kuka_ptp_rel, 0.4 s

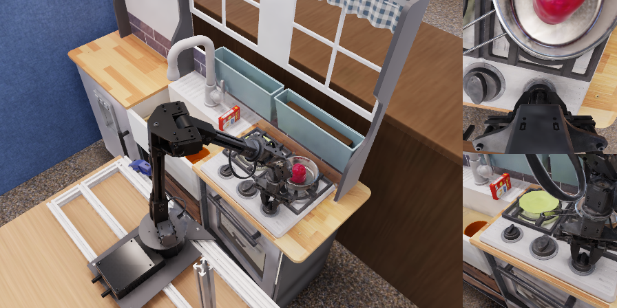R joints -20 6 36 1 45 -34, 247 -86 31, 1 -1 -100, 23 -97 1, 21. Camera -178 -424 825, 43 49 -76, 75 -66 0

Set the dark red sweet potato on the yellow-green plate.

PTP_REL {A1 0.48, A2 -7.91, A3 -5.36, A4 1.88, A5 11.45, A6 0.45}
GRIP(33.5)
